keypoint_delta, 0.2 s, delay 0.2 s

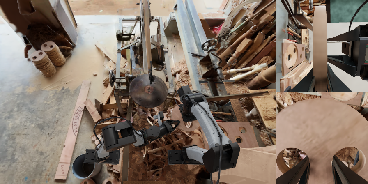R 292 817 293, 21 98 4, 17 0 -99, 39. L 237 826 259, 90 1 44, 1 -100 1, 15. Camera 923, 1 87 49, 100 -1 0

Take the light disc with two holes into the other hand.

R500500500496500523504500477 L500500500500516500500486500
